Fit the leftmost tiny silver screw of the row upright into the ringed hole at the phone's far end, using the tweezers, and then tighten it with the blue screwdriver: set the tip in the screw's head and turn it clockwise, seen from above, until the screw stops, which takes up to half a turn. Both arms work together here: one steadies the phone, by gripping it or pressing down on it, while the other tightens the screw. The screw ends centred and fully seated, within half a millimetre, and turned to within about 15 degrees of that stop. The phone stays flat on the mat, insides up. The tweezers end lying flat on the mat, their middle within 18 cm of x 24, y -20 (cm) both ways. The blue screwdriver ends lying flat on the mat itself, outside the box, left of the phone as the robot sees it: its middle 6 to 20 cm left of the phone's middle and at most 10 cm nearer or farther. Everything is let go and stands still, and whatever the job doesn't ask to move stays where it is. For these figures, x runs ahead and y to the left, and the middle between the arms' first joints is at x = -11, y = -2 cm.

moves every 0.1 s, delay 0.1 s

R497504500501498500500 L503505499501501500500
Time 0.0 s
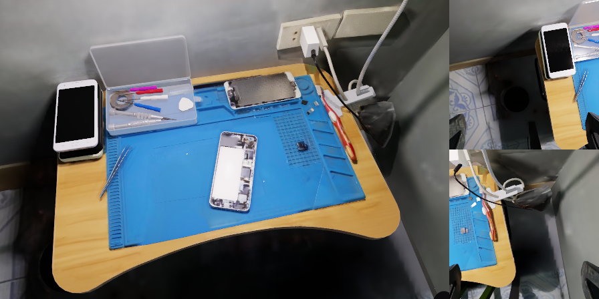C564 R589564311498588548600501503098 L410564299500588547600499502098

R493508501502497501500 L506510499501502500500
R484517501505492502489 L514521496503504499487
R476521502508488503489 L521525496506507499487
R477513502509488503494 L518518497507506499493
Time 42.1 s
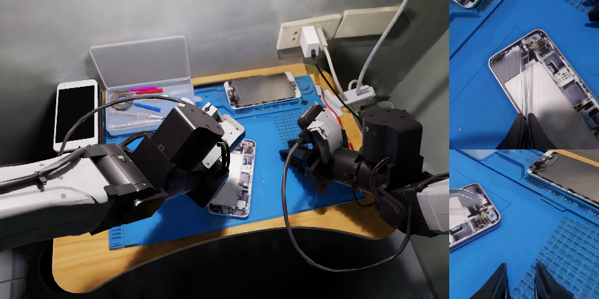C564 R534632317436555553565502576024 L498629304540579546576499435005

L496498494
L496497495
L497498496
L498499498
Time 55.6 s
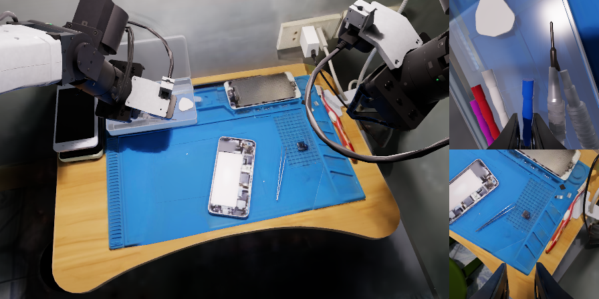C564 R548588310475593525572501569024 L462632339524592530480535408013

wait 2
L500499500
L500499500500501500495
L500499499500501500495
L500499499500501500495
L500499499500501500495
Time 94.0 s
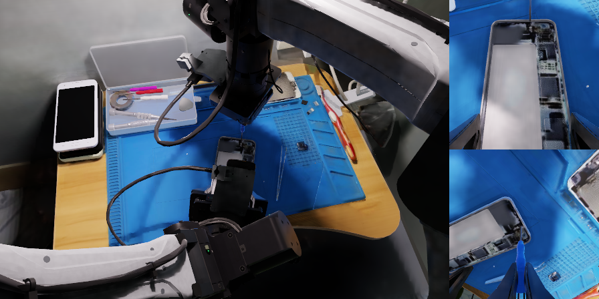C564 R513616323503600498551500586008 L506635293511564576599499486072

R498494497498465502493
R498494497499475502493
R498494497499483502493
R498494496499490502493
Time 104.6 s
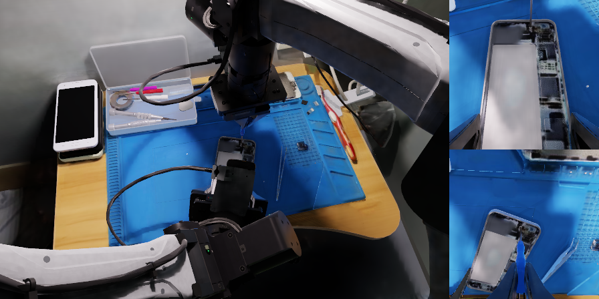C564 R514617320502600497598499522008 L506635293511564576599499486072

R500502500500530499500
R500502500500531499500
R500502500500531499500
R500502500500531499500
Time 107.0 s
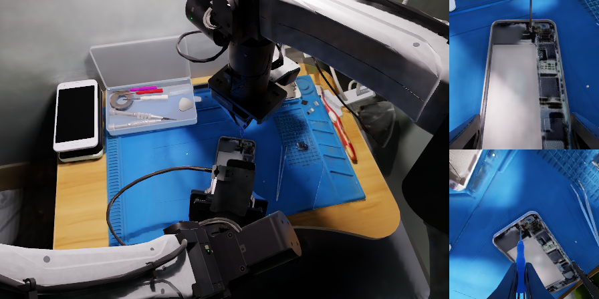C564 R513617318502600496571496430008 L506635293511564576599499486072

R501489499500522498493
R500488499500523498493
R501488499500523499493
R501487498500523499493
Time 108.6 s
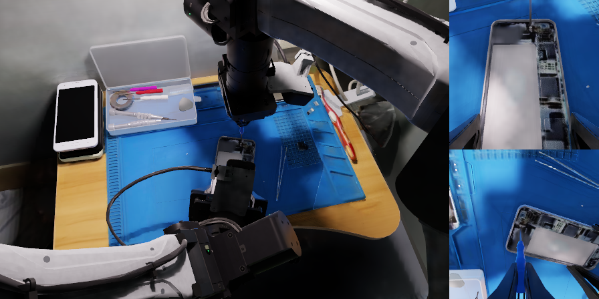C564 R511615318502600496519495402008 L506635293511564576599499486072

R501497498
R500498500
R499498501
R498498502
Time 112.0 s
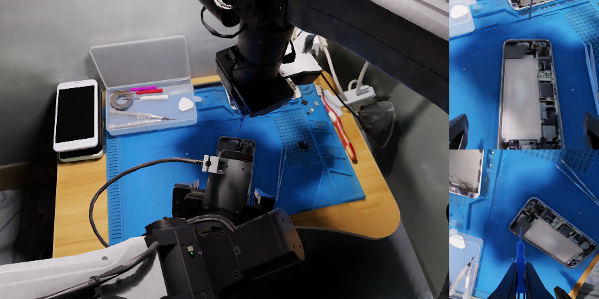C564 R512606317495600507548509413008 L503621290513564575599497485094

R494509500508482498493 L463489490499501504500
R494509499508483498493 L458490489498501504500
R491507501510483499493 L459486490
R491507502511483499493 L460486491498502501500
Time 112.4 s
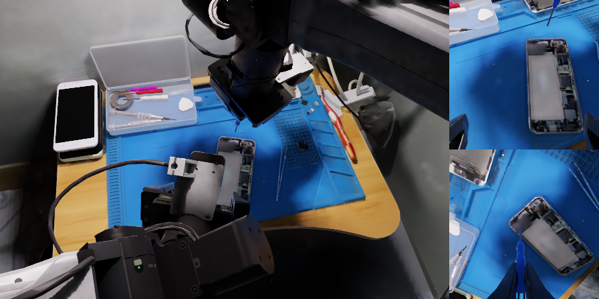C564 R510607315494599513562514423008 L493615286513565575599499485094

R491508502511483498493 L457489491498502502500
R490508503511482498493 L455490491497503503500
R489508504511482499493 L456490490497503503500
R490508503512482499493 L456492489497503504500
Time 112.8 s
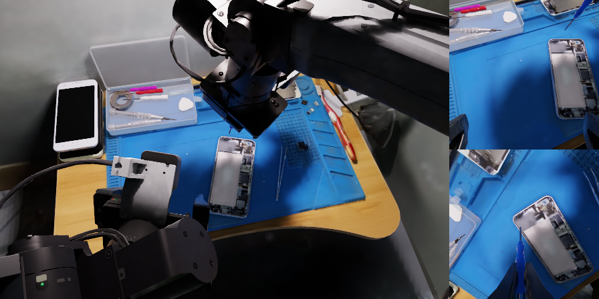C564 R508608314492598521574519436008 L480610283514565574599497484094

R490507503512482499493 L456493489497503505500
R489506503512482499493 L455494488496504505500
R488506505512483499493 L455494489496504505500
R489507504512483499493 L455495488496504505500
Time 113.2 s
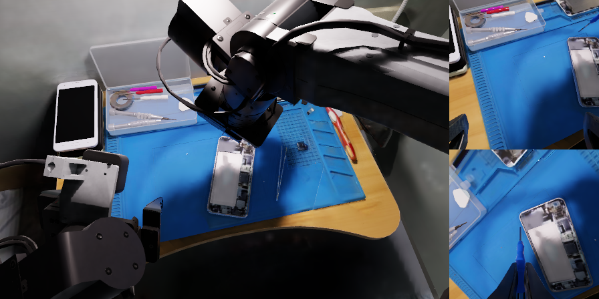C564 R506609313489595528584524451008 L466605281515566574599496483094

R489507504513482499493 L456496487496505506500
R488507503513482499493 L456497486495505507500
R486505504514480499493 L457498486495505507500
R484505504516479499493 L457497485495506506500
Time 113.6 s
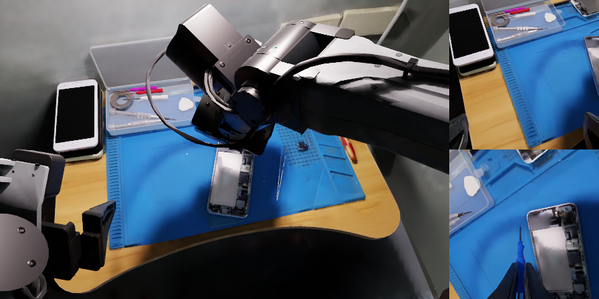C564 R504611312484592535591527469008 L452600278516566573598495483094

R487505505513483500493 L471499488495506505500
R486504504514482500493 L482498489496507504500
R484504505515480500493 L491497491496508503500
R482505502517477500493 L497493494499507501500
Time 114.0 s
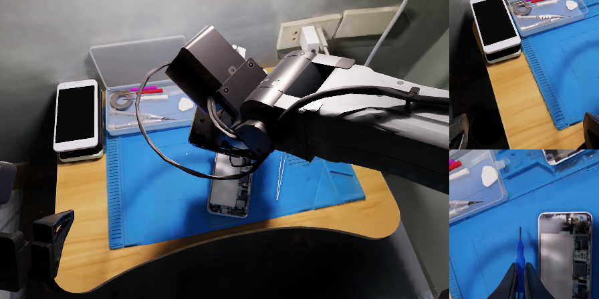C564 R501613311478588541595529488008 L441600275512570570599500483094

R480504502518475500493 L500491497500505499500
R479503502519474500493 L505493498501506498500
R478501503519474501493 L506492500501504498500
R478501503519474501493 L505492501502503497500
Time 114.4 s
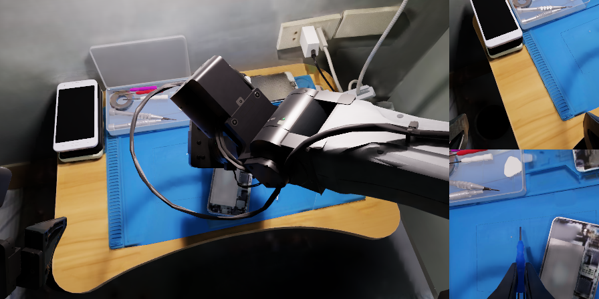C564 R498615310469583547595527514008 L439600273513572568598501480094

R477500502519473502493 L505492501502502497500
R476500500519473502493 L504493501502502498500
R474499498518472502493 L503493502502501498500
R473498497518471503493 L502495502
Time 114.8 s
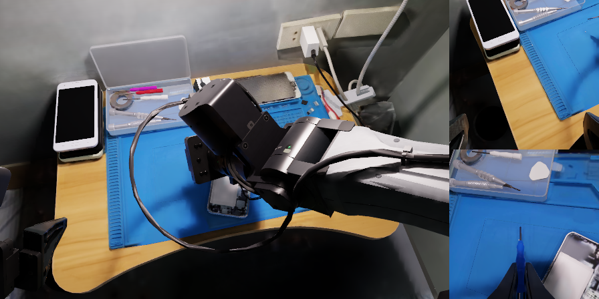C564 R495617310460576550589521540008 L440599273515572568598500478094

R473498497518471503493 L502497501
R474499496518471503493 L501498501
R474499495518471503493
R475501495518472503493
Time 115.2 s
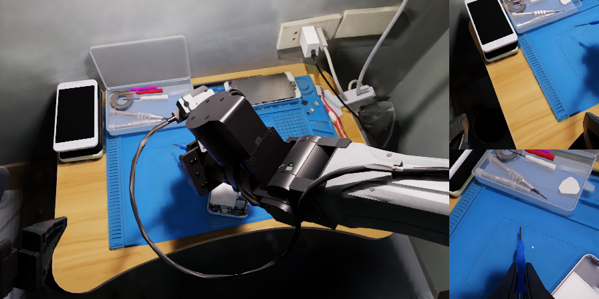C564 R490618309448570549576513563008 L440599273516571569597500478094

R477504494517472503493
R480511495514477502493
R484517497510481502493
R488519498506487502493
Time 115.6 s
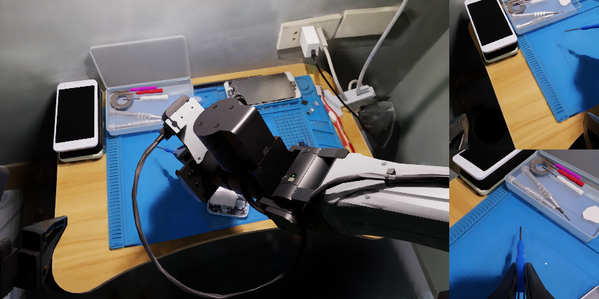C564 R485617307436562546560503580008 L440598274516571569597499478094

R491519499504491502493
R493517499503494502493
R494517500502495502493
R496519500500496502493
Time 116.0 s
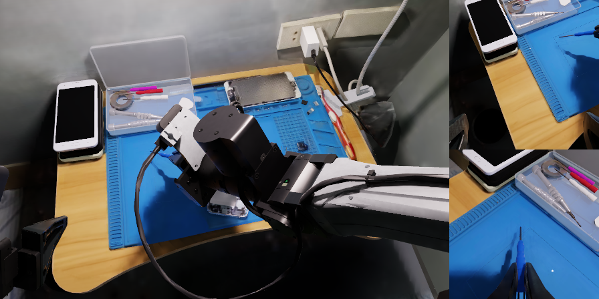C564 R483620307433560544555500584008 L440598274516571569597499478094

R497518500500496502493
R497518499500497502493
R498518499500497502493
R498516499500497502493
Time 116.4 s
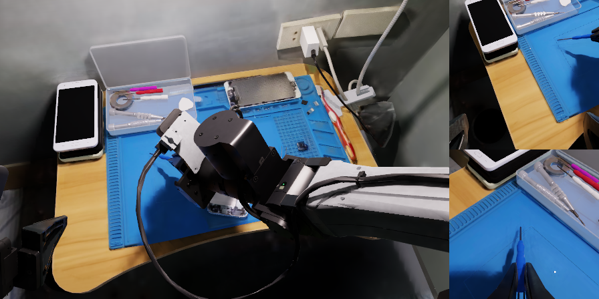C564 R482623307433560544554499584008 L440598274516571569598499478094

R498514500499497501493
R498512499499497501493
R497511499499497501493
R497511499499497501493
R497511499499497501493
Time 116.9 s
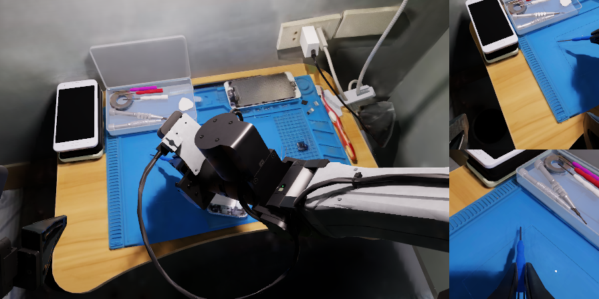C564 R482623307432560543554500584008 L440598274516571569598499478094

R498510500
R500505500
R501503501
R501502500
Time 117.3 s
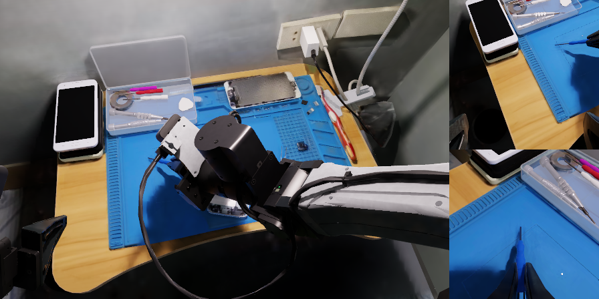C564 R481625306431559541552501586008 L440598274516571569598499478094

R501502500
R501502500
R501502500
R501502500
R501502500
R502502500
R502502500
R502502500
R502503499500500499508
R502504499
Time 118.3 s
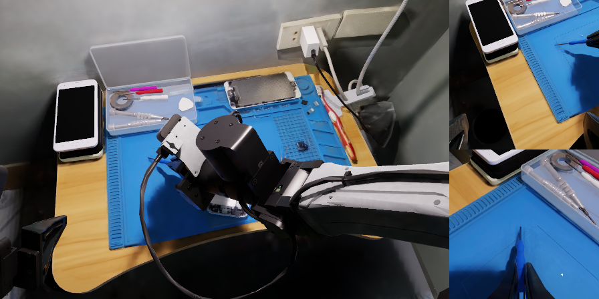C564 R481626306430559541551501586008 L440598274516571569598499478094

R503506498
R505509497
R506513496
R507517495
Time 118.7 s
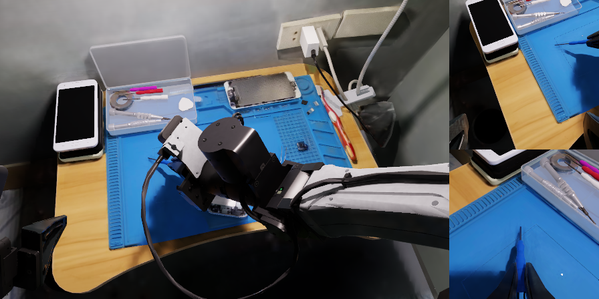C564 R482626306429557542551500586008 L440598274516571569598499478094

R507516496
R507519495498501497500
R508521495497501496500
R509523494497501495500
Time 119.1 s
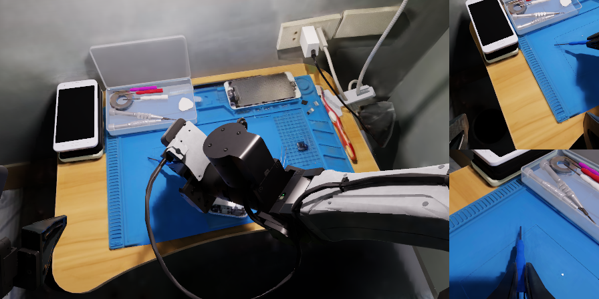C564 R482627306428554543551500586008 L440598274516571569598499478094

R510524494496501495500
R510525494496501494500
R510524494496501494500
R509523494495501494500
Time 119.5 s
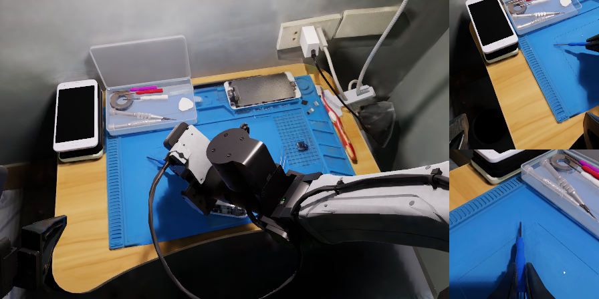C564 R482628306427553543551500586008 L440598274516571569598499478094

R509522494495501494500
R509520494495501494500
R509518495496501494500
R508517495496501494500
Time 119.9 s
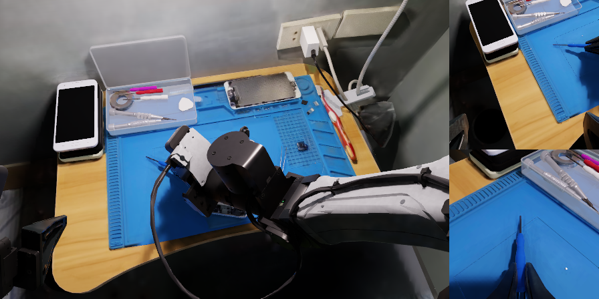C564 R483630306428554543551500586008 L440598274516571569598499478094

R508516495496501494500
R508516495496501494500
R508515495496500495500
R507513495496500495500
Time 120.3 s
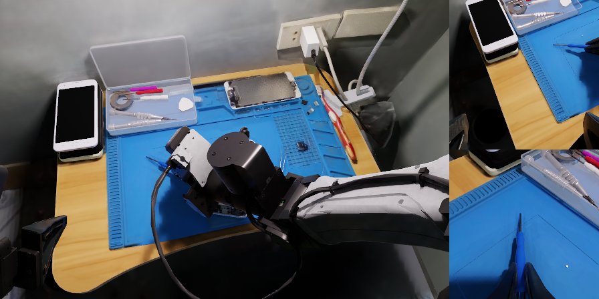C564 R483631305428555543551500586008 L440598274516571569598499478094

R505511496497500496500
R504507498498500497500
R502504499
hold
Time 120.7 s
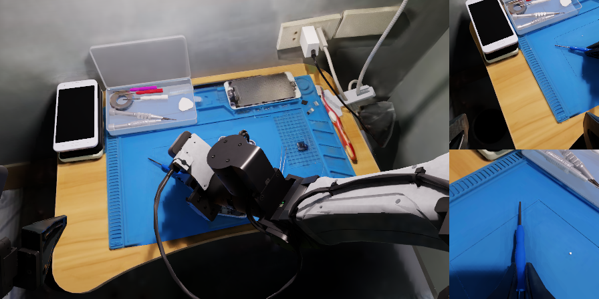C564 R485634304430559541551501586008 L440598274516571569598499478094

R499498501
R499497501
R499498501
R499497501
R499498501
R499498501
R499498501
R499498501
R499498501
R499498501501500501516
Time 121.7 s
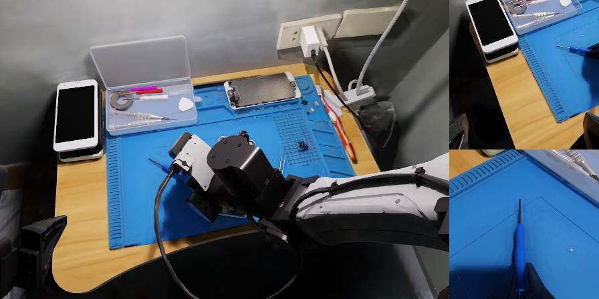C564 R485635304431560541551501586008 L440598274516571569598499478094

R499498501501500501516
R499498500500500501510
R498498499
R498498499
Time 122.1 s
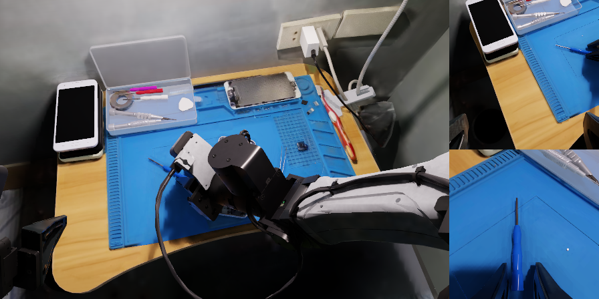C564 R485635305431560541552500586023 L440598274516571569598499478094

R498498499
R499496499
R500494498
R504487497
R508481494
R514470490
R517458488
R520444487503500504500
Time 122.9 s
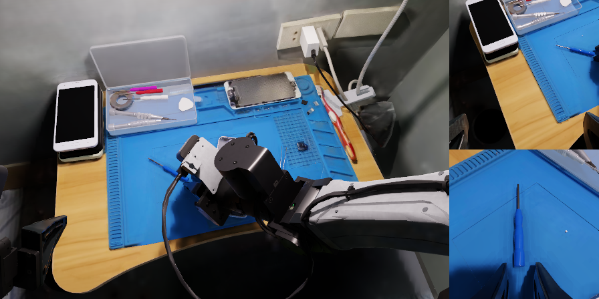C564 R490633301433563540552501586023 L440598274516571569598499478094

R523437486504500505500
R524442486503500504500
R524451487502500503500
R519466489
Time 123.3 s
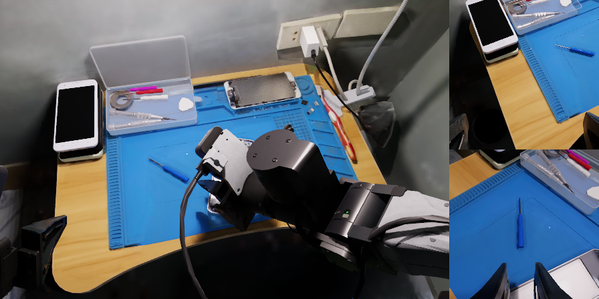C564 R498615297431559542552500585023 L440598274516571569598499478094

R514476491
R507484495
R502486498
R499485501502499504500
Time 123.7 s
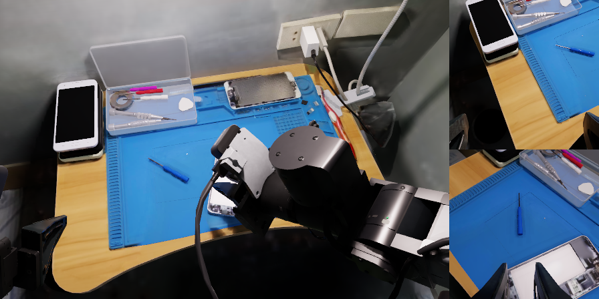C564 R502613294433563541552500585023 L440598274516571569598499478094

R497482503503499505500
R496480503504499506500
R495480503504499506500
R495481503504499506500
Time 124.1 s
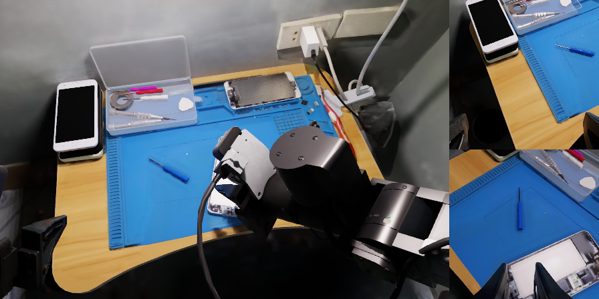C564 R503613294433563540552501585023 L440598274516571569598499478094

R496485504503499505500
R496489504503500503500
R496492503502500503500
R496493502
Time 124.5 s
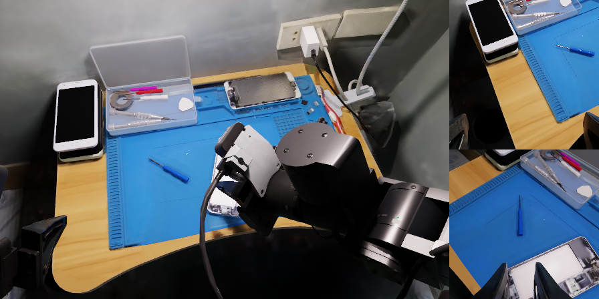C564 R503611294432561540552501586023 L440598274516571569598499478094

R497494502
R497495501
R498496501
R498497500
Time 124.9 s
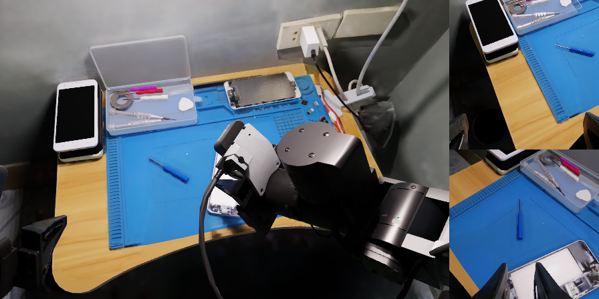C564 R502610295431559541552501586023 L440598274516571569598499478094

R499498501
hold
hold
hold
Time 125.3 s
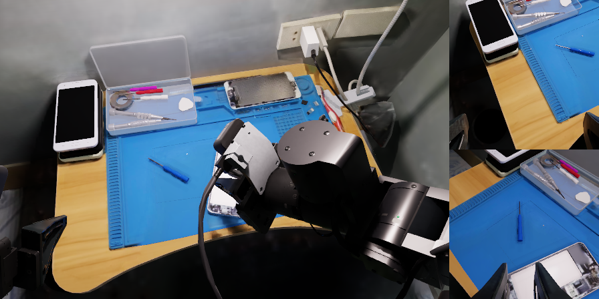C564 R502609295431559541552501586023 L440598274516571569598499478094

hold
hold
hold
hold
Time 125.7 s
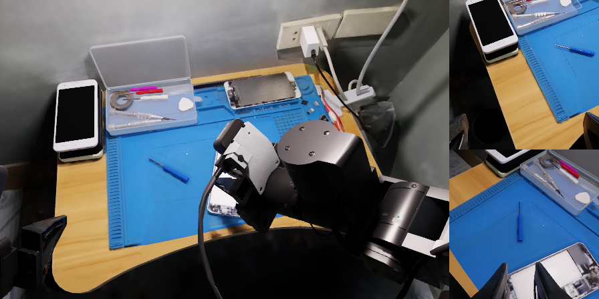C564 R502609295431559541552501586023 L440598274516571569598499478094

hold
hold
hold
hold
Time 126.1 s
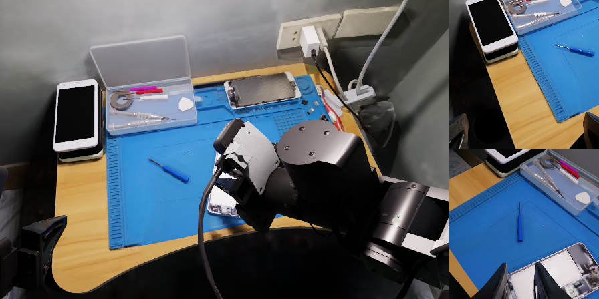C564 R502609295430559541552501586023 L440598274516571569598499478094

hold
hold
hold
hold
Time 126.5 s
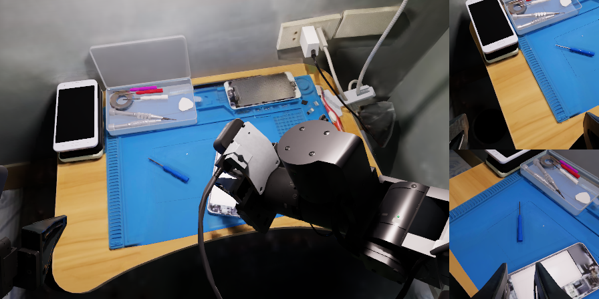C564 R502609295430559541552501586023 L440598274516571569598499478094

done
